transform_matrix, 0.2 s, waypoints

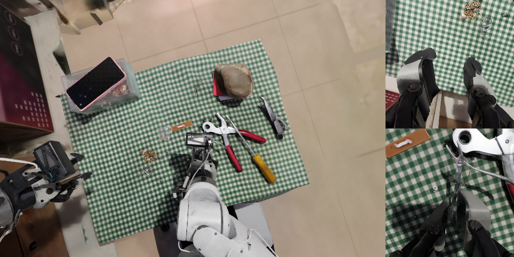R 317 -78 58, 49 -18 -85, -35 -94 0, 6. L 379 211 208, 13 -48 -86, -97 -26 0, 30. Camera 374 -71 683, 3 0 -100, -29 -96 -1
right matrix: 0.798 -0.347 0.492 0.317 -0.296 -0.938 -0.182 -0.078 0.525 0.000 -0.851 0.058; gripper: 0.006
left matrix: 0.225 -0.965 0.134 0.379 -0.835 -0.262 -0.484 0.211 0.502 -0.003 -0.865 0.208; gripper: 0.030

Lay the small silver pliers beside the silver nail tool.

right matrix: 0.793 -0.346 0.501 0.320 -0.295 -0.938 -0.179 -0.078 0.532 -0.006 -0.847 0.061; gripper: 0.000
left matrix: 0.225 -0.965 0.133 0.379 -0.835 -0.262 -0.484 0.211 0.502 -0.002 -0.865 0.208
